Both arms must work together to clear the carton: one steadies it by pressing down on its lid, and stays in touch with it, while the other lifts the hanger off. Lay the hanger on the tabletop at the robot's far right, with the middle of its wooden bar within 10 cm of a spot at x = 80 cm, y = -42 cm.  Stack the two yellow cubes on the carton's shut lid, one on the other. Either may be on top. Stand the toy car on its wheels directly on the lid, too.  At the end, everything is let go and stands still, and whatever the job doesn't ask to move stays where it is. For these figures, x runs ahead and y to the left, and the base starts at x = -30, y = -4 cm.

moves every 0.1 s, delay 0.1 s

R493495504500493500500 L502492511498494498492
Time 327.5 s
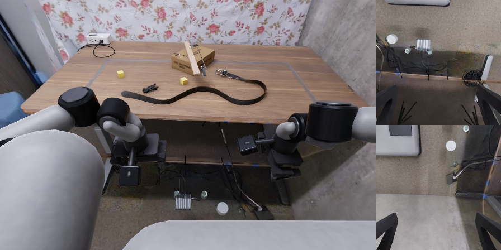C545 R562611320500600503499497600090e616523267 L473611320502600500400502497089e412553262

R486490507500487499500 L505484521495489495492
R477483514502479498494 L507472539493482493479e509488528
R473480518502474498495 L510464550491477491484e512484535
R470478520502472498493e486484517 L509458558491475490476
R470477520502472498500e485484518 L511458559492475490485
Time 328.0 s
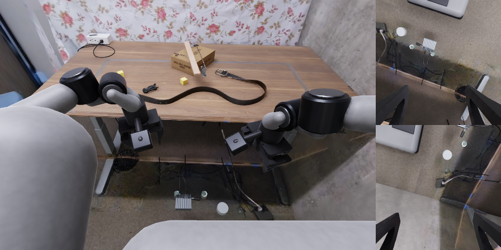C545 R551605325500600503466497594083e613521271 L475601336515598488407511466061e416551270

R468475520502471498493 L514464555490475489477e521485536
R468476520502471498500 L515466553489476489486e523480536
R469477521503471498493 L513464557491475490480
R469477520502471498500 L516465556491475489487
R469477519502471497493 L517471553490476489481
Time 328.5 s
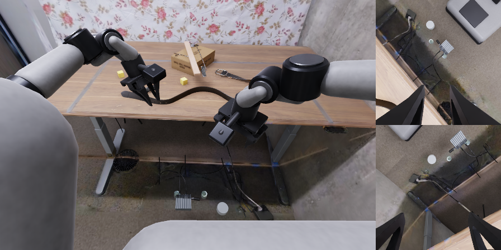C545 R532592334500600505419497559070e605518281 L479584367543589484440514421021e429544289

R469478519502472497500 L515473552490476489489
R467478519502472498494 L514476541493482491492
R467478520502471498500 L512481531495487494500e528478520
R467478519502471498493e467494524 L508490516497494498500e517479511
R467478518502472498495e463490522 L505494506
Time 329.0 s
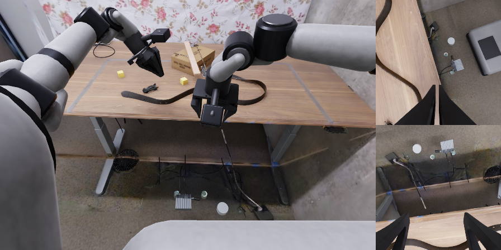C545 R517581343500600508401499510060e594519293 L482576385557581487470507405004e442538300

R471479514502478499496 L504496502
R475484509500483500500 L503498501
R489493505500491500500 L502499501e501489500
R498498503e493492500 L502499501e501489500
Re497491498 L500496501
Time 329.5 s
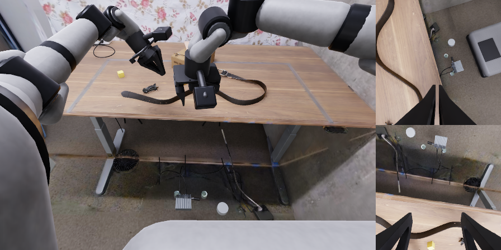C545 R507575347498599510401499484056e583518299 L484576385557581487468507405004e444535301

R502498503 L501496501
R501499502
R501499502
hold
hold
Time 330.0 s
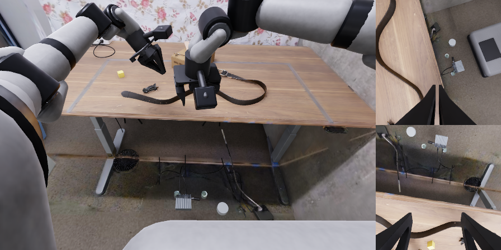C545 R508576348499599510401500485056e583516299 L484575386558581487468508405004e444534301

hold
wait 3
B505500500
B510500500
B515500500
B518500500
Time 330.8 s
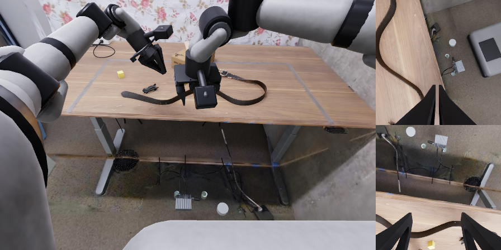C545 R508575349498599510401500485056e583516300 L484575387558581487468508406004e444534302

B519499500
B519499500
B519499500
B519499500
B519499500
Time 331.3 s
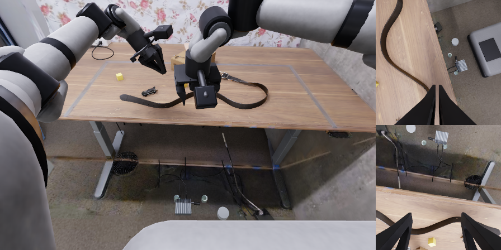C546 R507580350498599510401500484056e583520302 L483579388558581488469508405004e444538303

B520499500
B520499500
B520500500
B519500500
B519499500
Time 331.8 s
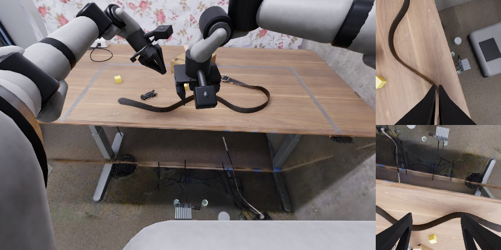C545 R504580350498599510401500484056e580520301 L481579388558581488469508405004e441538303

B519499500
B519499500
B519499500
B519499500
B519499500
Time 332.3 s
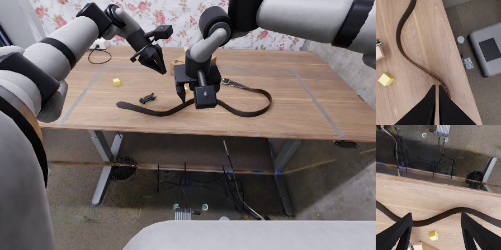C546 R511582353498599510401500484056e586522305 L487581390558581488469508405004e447540305

B520499500
B520499500
B520499500
B519500500
B519500500
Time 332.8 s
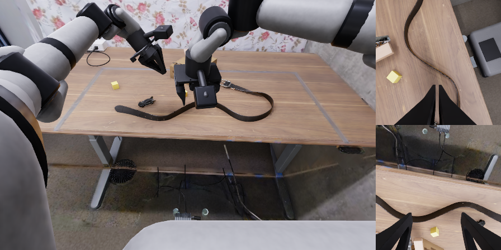C546 R505579351498599510401500485056e580519302 L482579389558581487468508405004e441537304

B519499500
B519499500
B519499500
B519499500
B519499500
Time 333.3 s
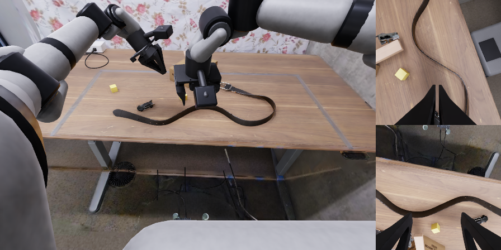C545 R509579352498599510401500485056e584520303 L486579390558581487468508406004e446538305

B520499500
B520499500
B520499500
B519499500
B519500500
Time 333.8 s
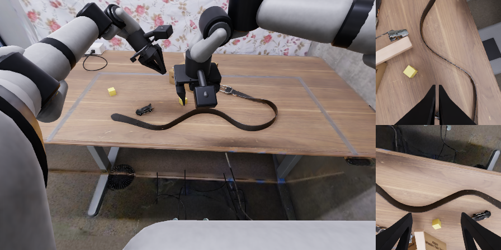C545 R506579352498599510401500484056e581519304 L482578390558581488469508405004e443537305

B519500500
B519499500
B519499500
B520499500
B520499500
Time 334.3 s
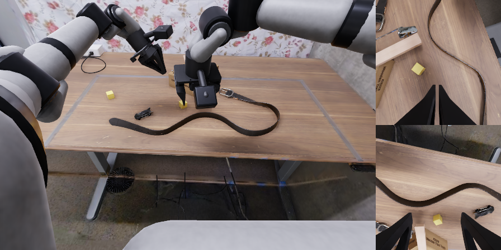C545 R509580350498599510401500484056e584520302 L485579388558581488469508405004e445538303

B520499500
B519499500
B519499500
B519499499
B519500500
